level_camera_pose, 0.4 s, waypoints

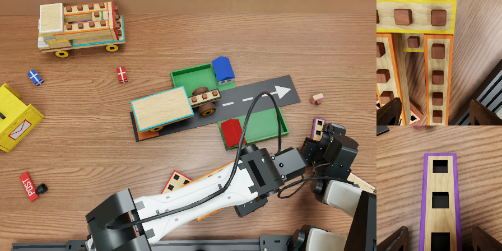R 379 886 264, 20 71 68, 96 0 -28, 56. L 119 763 106, -1 100 1, 45 2 -89, 60. Camera 899, 0 94 34, 100 0 0
R595721316520571568596500472056 L530691276499600501545502411060

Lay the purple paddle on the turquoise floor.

R595720318519570569596500473055 L530691276499600501545502411061
